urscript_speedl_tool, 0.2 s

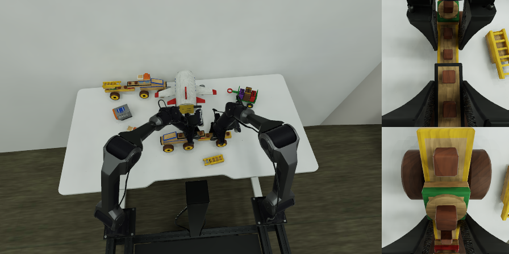R 97 944 494, -34 94 -3, 9 0 -100, 31. L 23 915 488, 51 86 5, 11 -1 -99, 31. Camera 1007, -1 87 50, 100 1 0

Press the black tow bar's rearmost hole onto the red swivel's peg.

speedl(in_tool([0.003, 0.006, 0.004, -0.04, 0.01, 0.00]), a=5) # right
rq_move(255) # right
speedl(in_tool([0.000, 0.000, -0.002, 0.00, 0.00, 0.00]), a=5) # left
rq_move(255) # left
